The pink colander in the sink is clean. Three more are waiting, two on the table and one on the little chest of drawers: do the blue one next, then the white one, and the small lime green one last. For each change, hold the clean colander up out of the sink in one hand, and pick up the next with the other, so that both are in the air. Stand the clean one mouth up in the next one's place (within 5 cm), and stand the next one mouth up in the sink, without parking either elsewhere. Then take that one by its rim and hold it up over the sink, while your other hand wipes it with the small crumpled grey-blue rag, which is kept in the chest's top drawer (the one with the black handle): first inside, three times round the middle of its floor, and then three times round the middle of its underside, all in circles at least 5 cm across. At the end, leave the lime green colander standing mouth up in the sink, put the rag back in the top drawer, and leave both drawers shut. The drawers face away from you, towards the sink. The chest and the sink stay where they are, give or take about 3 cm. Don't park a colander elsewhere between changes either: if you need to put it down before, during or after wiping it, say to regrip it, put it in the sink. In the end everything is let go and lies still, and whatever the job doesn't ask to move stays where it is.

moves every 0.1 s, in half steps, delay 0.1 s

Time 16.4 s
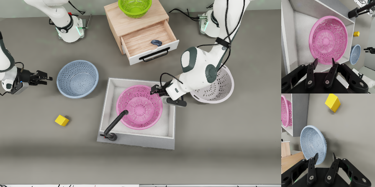C570 R355728353551585516418553480059e355593428 L514718326446584505416446499058e601604413

R509498496495500497500 L565474513497456495500
R509498498495500497500 L569476522497460495500
R508498500 L567480521499462496500
R506498501 L565484519497462495500
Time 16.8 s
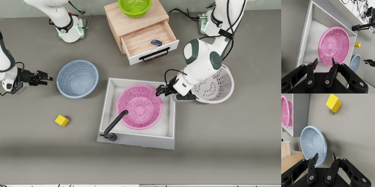C570 R356728353552584515418554479059e355593428 L522714325450586491416449482058e603599420

R506498501 L553490520498472498500
R504496501 L533502518498482498500
R502496500 L519512515500488500500
R502494502 L510520510500490500500
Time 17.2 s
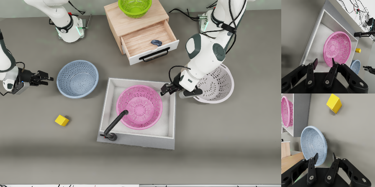C570 R357728353552584514418554479059e356593428 L527713325453587485417451473058e604596424

R500494502 L505522507500492500500
R500494502 L502524502500492500500
R500496502 L500528500498492500500
L498530498498492500500
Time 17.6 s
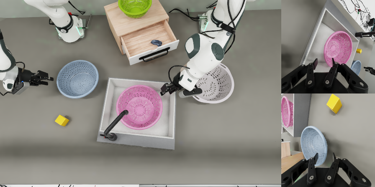C570 R357728353552584514418554479059e356593428 L527715326454587485417451472058e603597424

L500528498500492502500
L500520498500492502500
L502514498500492502500
L500508498500494502500
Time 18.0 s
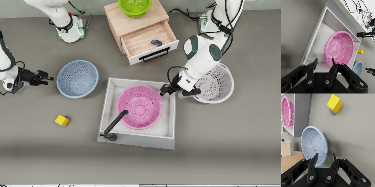C570 R357728353552584514419554479059e356592429 L527717326455588484417452471058e602597423

L500508498499494504500
L500508498500494502500
L502508500
L502508502
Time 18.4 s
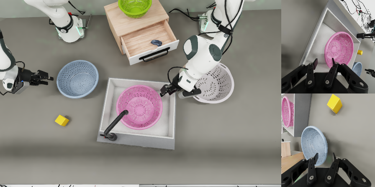C570 R357728353552584514419554479059e356592429 L527718326455587483418451470058e602598423

L501504504
L499502504
hold
hold
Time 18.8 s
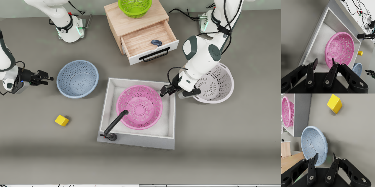C570 R357728353552584514419554479059e356592429 L527719326455587482418451469058e602598423

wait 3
R508514502 L494512499
R518526504 L487524495
R530544505 L476544490
R540560505 L467558484
R546572504 L460568479
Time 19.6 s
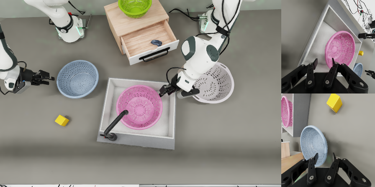C570 R358729354552584513418554479059e356592429 L526720326455587482418451469058e601599422

R547580502 L453570471
R543578501 L452566467
R539574501 L454560467
R533564499 L460548468
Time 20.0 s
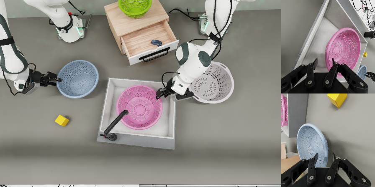C570 R365739355552584513418554479059e357594424 L521731326456588483418452468058e597604416

R529556498 L463540471
R519540498502498498481 L473524475497504503481
R513528497500498498481 L480512479497504503481
R508520494500500500483 L486504482497502503481
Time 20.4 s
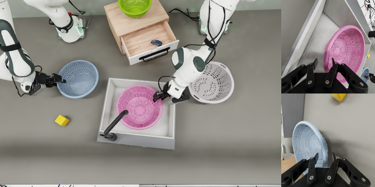C570 R368745356552584514418554479049e359596420 L518737324455588483418452468050e594609412

R506516491 L489500483
R508514494 L489498485
R508514494 L491500488
R507514495 L494504490
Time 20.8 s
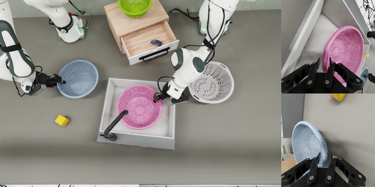C570 R368745356552584513418554480040e359597419 L516737323455587482419451469039e594610411

R505514495 L497504495
R503510495
R499504494
R497498493
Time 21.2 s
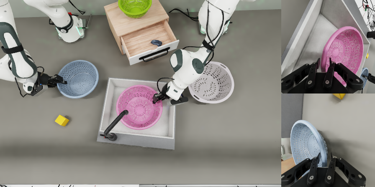C570 R369747356552584514418554479040e359597418 L516738322454587482419451469039e593611410

R497496493 L502498502
R499496496 L502498502
R498496500 L503496503
R498494502 L503494505
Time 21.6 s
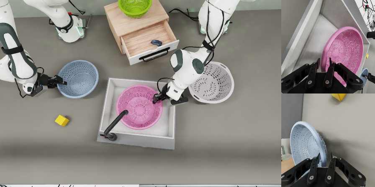C570 R369747355552584513418553479040e359598418 L516738321454587482419451469039e593611410

R497494503500500498460 L503494505502502500460
R497496503500500498460 L503494505502502500460
R497496503500500498463 L503494505502502500461
R497496503500500498480 L501494504500500500477
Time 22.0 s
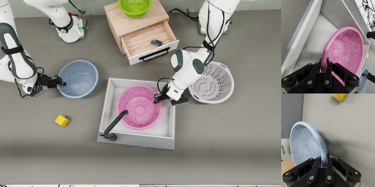C570 R369747355552585513418553479020e359598418 L516738321454587482419450469022e594611410

R497496503502500498488 L501494504500500498486
R497496503502500498488 L501494504500500498486
R497496503502500498489 L501494504500500498486
R497498503 L501494504
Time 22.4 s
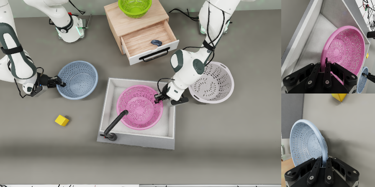C570 R369747355552584513418554479012e359598418 L516738322454587482419451469013e594611410

L502494502
L502494502
L503498503
L505500503
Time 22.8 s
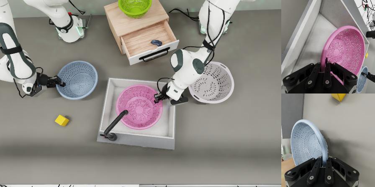C570 R369746355553584513419555480012e359598418 L515737322453587482419450470013e594611410

L508502502
R500474502 L506478510
R500450500 L505454515
R487418475500510502490 L504416526
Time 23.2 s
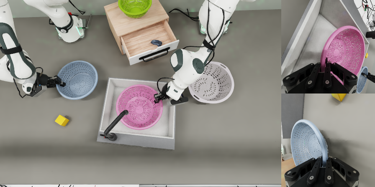C570 R369746355553584514419555480012e359598418 L515737322454587482419451469013e593611411

R477390450500522502490 L506388536
R472390434500530502490 L506388544
R469400429500532502490 L505398548
R468420431502534502490 L505414550
